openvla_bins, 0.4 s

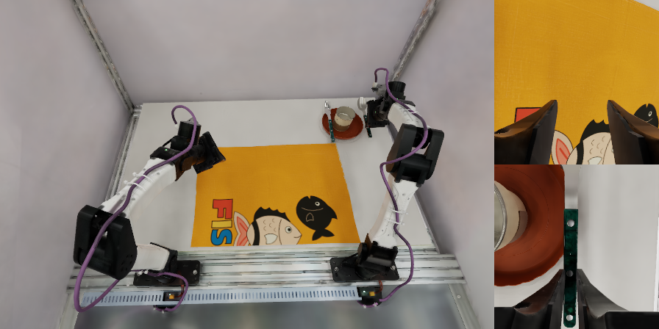R 492 -163 1103, 4 -10 99, 100 1 -4, 12. L -104 -13 907, 29 -14 95, 84 -44 -32, 49. Camera 916, -1 -55 -83

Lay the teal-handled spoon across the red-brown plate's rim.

126 131 135 128 128 128 0 128 128 128 128 128 128 139
